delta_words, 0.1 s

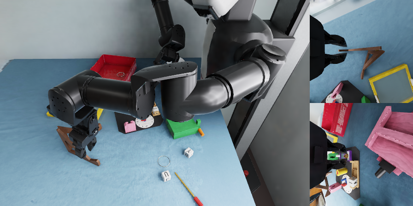R -56 683 792, -49 86 -15, 31 0 -95, 20. L -262 649 414, -19 98 10, 48 0 88, 24. Camera 724, 0 68 73, 100 0 0

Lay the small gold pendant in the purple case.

R left 10 down 7 near 3 tipaway 0 close 20 L right 0 tipaway 0 open 1
